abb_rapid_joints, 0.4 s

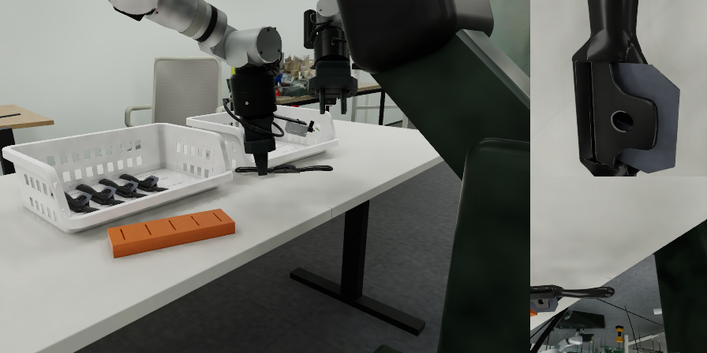R joints -75 -78 98 -115 -113 42 -8, 166 -173 173, -38 44 -81, -76 -65 0, 37. L joints -72 34 -94 -102 53 63 127, 195 41 69, -8 -7 -99, -74 68 1, 21. Camera -387 640 307, 66 -69 -30, -73 -69 0
T_ROB_R: MoveAbsJ [-75.2,-78.2,97.8,-114.6,-112.9,41.9,-8.2], vmax, fine, tool0;
T_ROB_R: g_MoveTo 37.1;
T_ROB_L: MoveAbsJ [-72.2,34.1,-93.7,-102.2,52.9,63.0,126.7], vmax, fine, tool0;
T_ROB_L: g_MoveTo 20.8;

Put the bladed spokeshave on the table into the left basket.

T_ROB_R: g_MoveTo 37.5;
T_ROB_L: MoveAbsJ [-71.5,53.9,-88.0,-124.6,52.6,67.8,109.6], vmax, fine, tool0;
T_ROB_L: g_MoveTo 0.0;
